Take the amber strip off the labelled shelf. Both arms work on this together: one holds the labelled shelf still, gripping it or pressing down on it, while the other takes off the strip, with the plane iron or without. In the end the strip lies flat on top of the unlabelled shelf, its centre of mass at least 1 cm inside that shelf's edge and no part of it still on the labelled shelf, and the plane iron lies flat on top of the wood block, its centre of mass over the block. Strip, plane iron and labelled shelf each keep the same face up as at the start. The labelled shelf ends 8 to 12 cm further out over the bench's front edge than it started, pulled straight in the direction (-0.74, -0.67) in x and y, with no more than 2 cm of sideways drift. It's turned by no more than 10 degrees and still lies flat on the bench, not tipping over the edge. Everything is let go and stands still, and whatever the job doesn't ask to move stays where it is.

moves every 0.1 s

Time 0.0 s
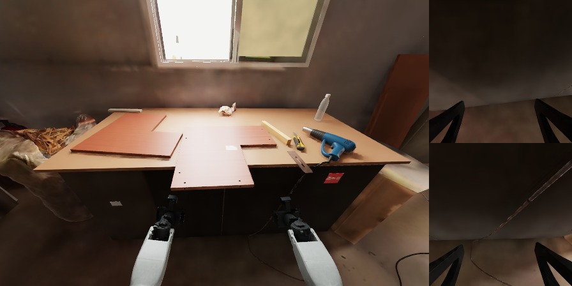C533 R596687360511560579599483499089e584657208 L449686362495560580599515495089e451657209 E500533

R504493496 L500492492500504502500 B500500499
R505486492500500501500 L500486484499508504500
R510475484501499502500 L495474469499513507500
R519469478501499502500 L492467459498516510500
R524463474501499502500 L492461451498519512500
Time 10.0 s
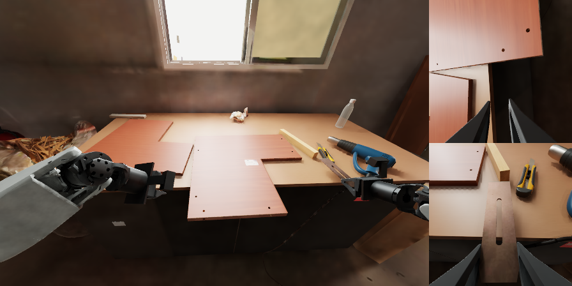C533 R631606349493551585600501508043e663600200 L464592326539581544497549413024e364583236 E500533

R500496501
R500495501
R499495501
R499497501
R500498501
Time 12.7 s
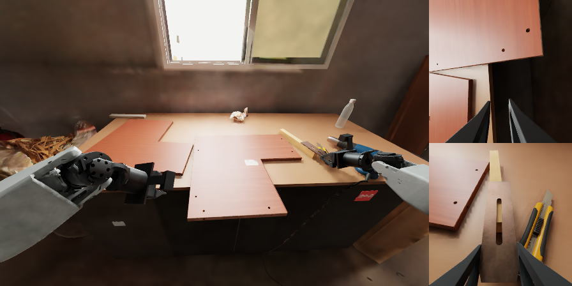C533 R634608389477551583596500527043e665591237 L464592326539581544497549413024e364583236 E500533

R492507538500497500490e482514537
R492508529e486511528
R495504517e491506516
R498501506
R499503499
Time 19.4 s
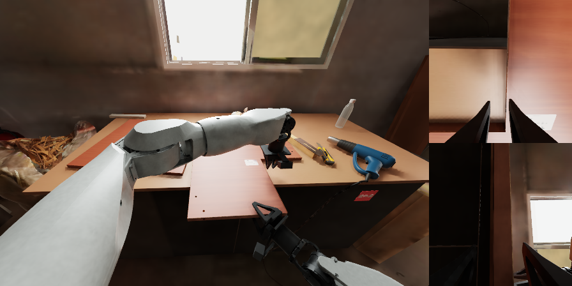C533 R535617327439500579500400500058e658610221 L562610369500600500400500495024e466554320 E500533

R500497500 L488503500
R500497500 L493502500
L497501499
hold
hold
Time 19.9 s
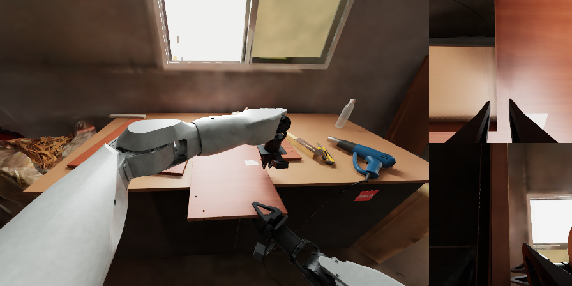C533 R535617326438500579500400500058e658610222 L559610369500600500400500494024e463554320 E500533

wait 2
L502504500500500500492
L502506500500500499492
L502508500
R500499500 L502509499
L501509500
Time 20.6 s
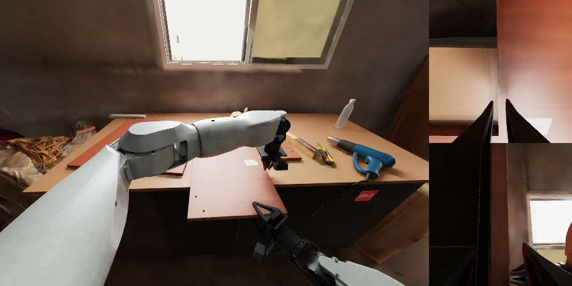C533 R535617326438500579500400500058e658610222 L560612369501600500400501495016e463555320 E500533

L501508499
R500500500500501500472 L500507500
R500500500499501500472 L500507500
R499500500499500500485 L500508500
L500508500
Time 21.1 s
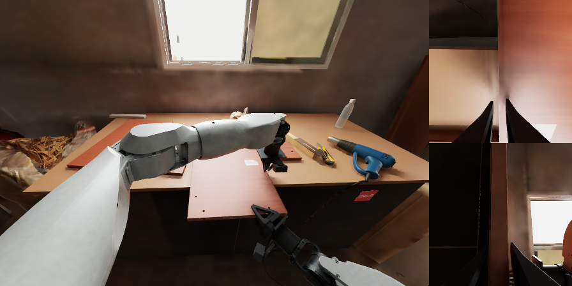C533 R535616326438501578500400501028e658610222 L560614369501600500400501495016e463556320 E500533

R500500500 L500500500
hold
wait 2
R500500500500500500471
R500500500500500500471
R500500500500500500483
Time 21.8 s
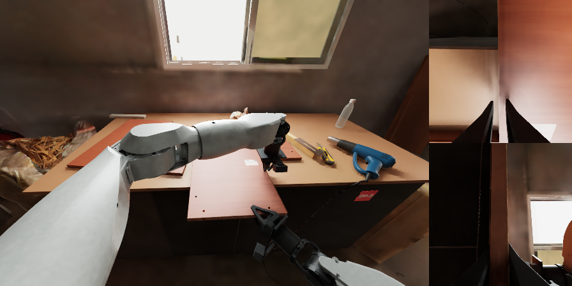C533 R535616326438501578500400501018e658610222 L560614369501600500400501495016e463556320 E500533

R500500500500500500483
R500500500500500500483
L500501500500500500484
L500501500500500500484
hold
hold
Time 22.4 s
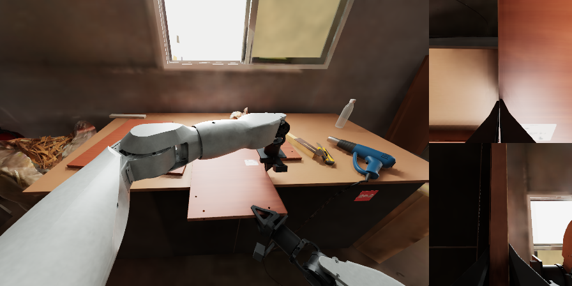C533 R535616326438501578500400501018e658610222 L560614369501600500400501494001e463556320 E500533

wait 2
L500497500
L500493500
L500489500
L501486500
L501485500
L500485500
L500486501
L500487501
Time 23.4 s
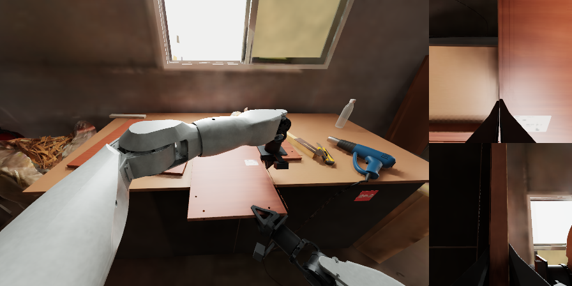C533 R535616326438501578500400501018e658610222 L560610369500600500400500494001e463554320 E500533

L500487500
L501489500
L501492500
L500494500
L500495500
L501495500
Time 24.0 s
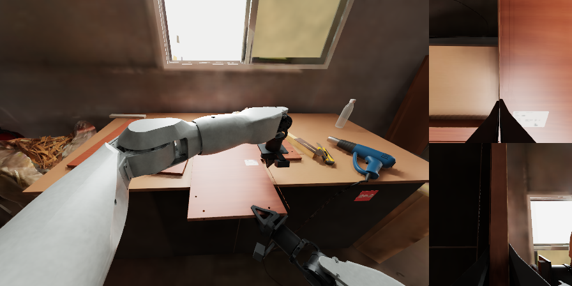C533 R535616326438501578500400501018e658610222 L560608369501600500400501494001e463553320 E500533

L501496500
L500497500
hold
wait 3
L490496502
L481492504
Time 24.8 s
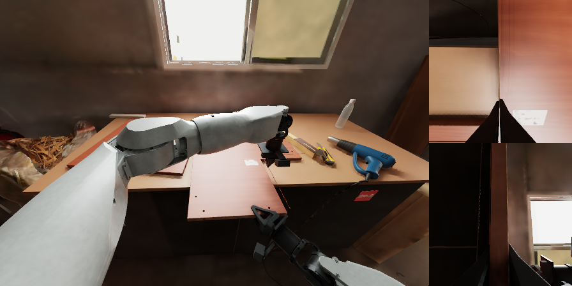C533 R535616326438501578500400501018e658610222 L559607368501600500400501495001e461553320 E500533

L462488509500498500500
L448486514501497500500
R500500494 L437489516501489500500
R500500488 L434494515500482500500
R501499484 L435498513499479500500e450493490
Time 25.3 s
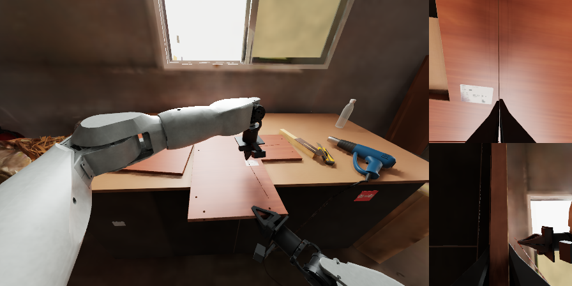C533 R535616325439501579500400501018e658609221 L534602374501600500402501478001e441550318 E500533

R500498480 L436499512500480500500e452494488
R499498478 L436497513501481500500
R498498477 L435499512500481500500
R499498478 L435500512500481500500
R498498477 L436500511500481500500
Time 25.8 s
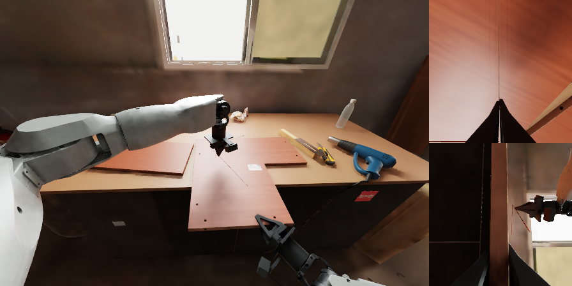C533 R537616317440501580499400501018e661605217 L504601380501600500415501447001e420549311 E500533

R497498477 L436500510500481500500
R497498477 L436502510500482501500
R497498477 L435503509500482501500
R497499476 L435503508500482500500
R497498476 L435503508500482500500e469508479
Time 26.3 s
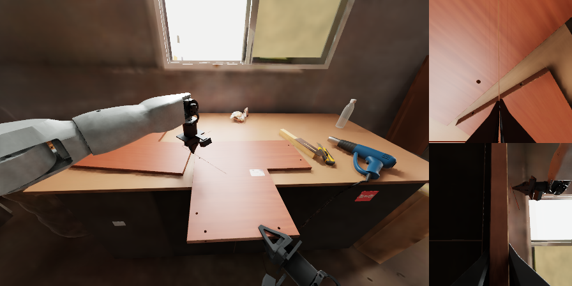C533 R537616309441501580500400501018e664601214 L477601384501600500433501426001e404549303 E500533

R497498476 L434504508500482500500e471509479
R497499478 L434507507500482500500
R497499480 L434508505500482501500
R496498486 L434508505500482501500
R496498491 L434507505500483501500
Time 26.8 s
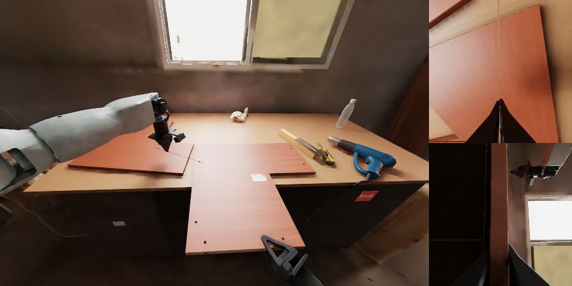C533 R537616302440501580500400501018e665598211 L447602388501600501458501409001e392551293 E500533

R496498495 L435507505500483501500
R497498495 L434507505500483501500
R496498495 L439508504500483500500
R497499495 L443509504500483500500e491509490
R497498495 L457512502499489501500e494510493
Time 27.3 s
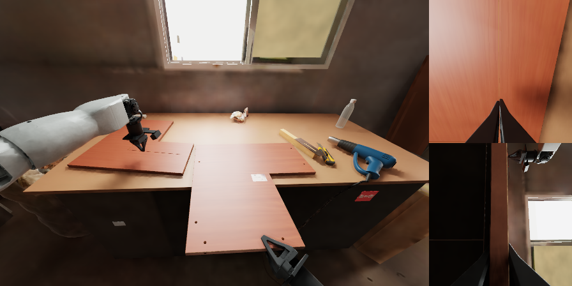C533 R537616302440501580500400501018e666598211 L414605391501600501488502401001e384553286 E500533

R497498495 L469517501499494501500
R497499496 L482520500
R497499496 L491522499
R497498496 L495521499
R497498496 L497519499
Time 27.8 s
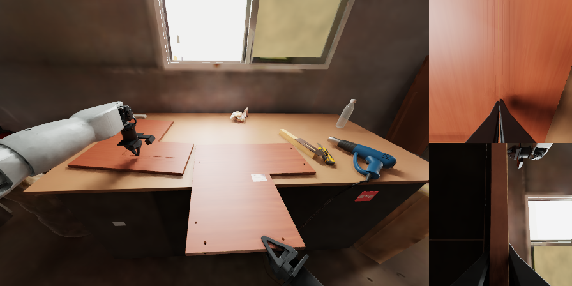C533 R537616302440501580500400501018e666598211 L408612391501600501492501400001e383557285 E500533

R497498496 L498511499
R497499496 L498505499
R497498497 L499502500
R497498497 L499502500
R497498496 L499502500
R497498497
R497498497
R497498497
R497499497500498500527 L499500500500500500524
R497499497500498500527 L499500500500500500524
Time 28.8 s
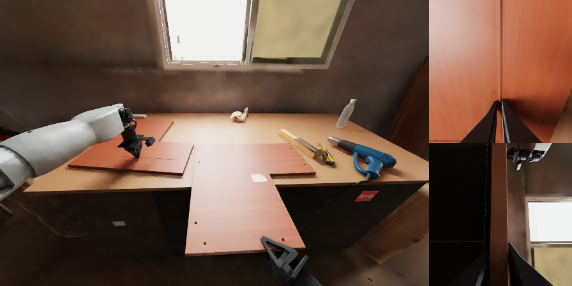C533 R535616300438501578500400501030e666597211 L408614391501600501492501400014e383558285 E500533

R499498499500500500522 L499500499499500500517
R505502506500503500505
R504503505
R503503503
R502501502
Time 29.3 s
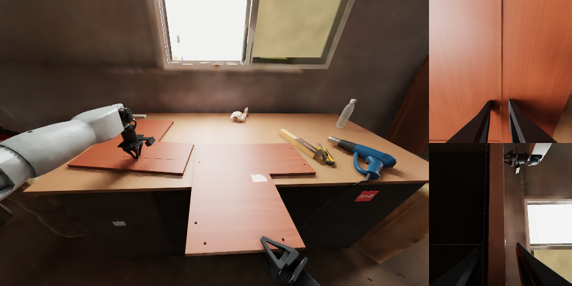C533 R535616299437500578500400501043e666596210 L407614391501600501492501400023e383557285 E500533

R508500492500500500512 L500491500
R514500483500500500512 L500481500
R529503473499500498507 L499465496
R538502469 L497451491
R539503473e521423507 L494448483
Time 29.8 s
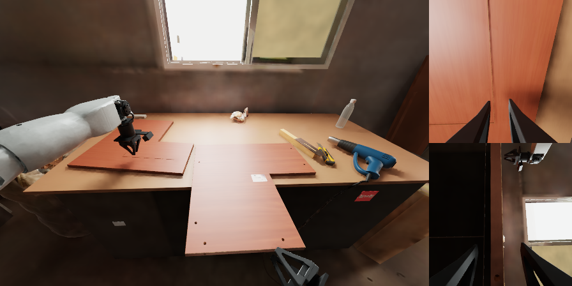C533 R542616292438499578501400500053e671583209 L408606388500600498491498400023e383554284 E500533

R537503477e517427511 L488452477
R526503484e510449509 L488467479
R516500494e505470506 L491478485
R507494503 L495489492
R501496502 L501495498
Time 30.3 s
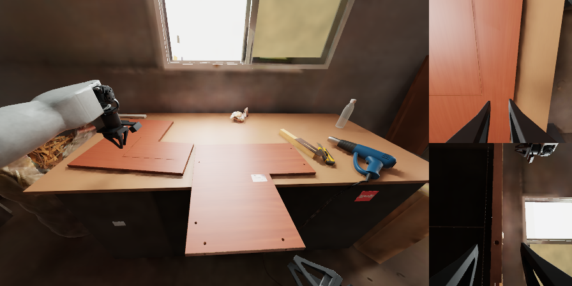C533 R552616287437500578498400499053e676563212 L403590380501600500492500400023e376549276 E500533

R499502498 L502497501
L501498501
L501498501
L501498501
L501498500
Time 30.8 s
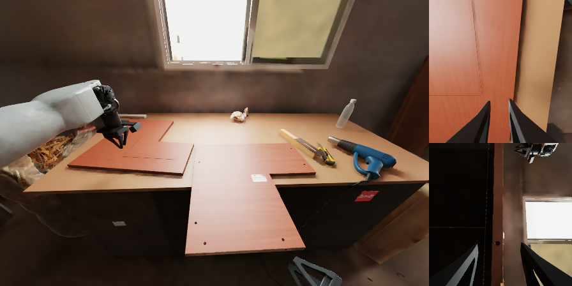C533 R552616287438500578499400499053e676564212 L403590380501600500492500400023e376549276 E500533

hold
hold
hold
hold
hold
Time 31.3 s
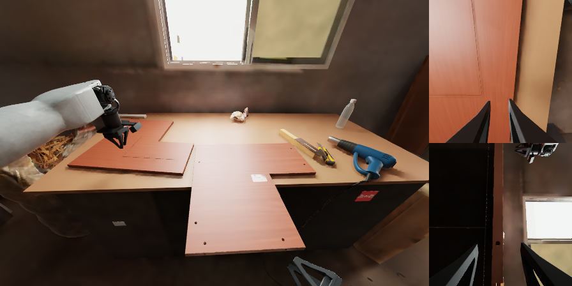C533 R552616287438500578499400500053e676564212 L403590380501600500492500400023e376549276 E500533

hold
hold
hold
hold
hold
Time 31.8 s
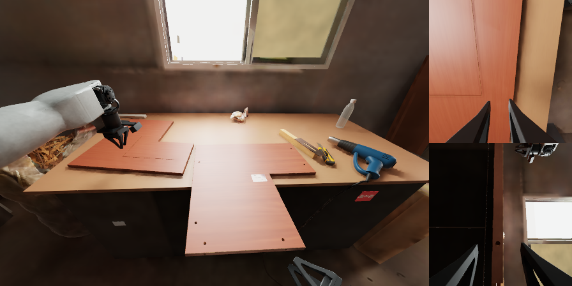C533 R552616287438500578499400500053e676564212 L403590380501600500492500400023e376549276 E500533

done
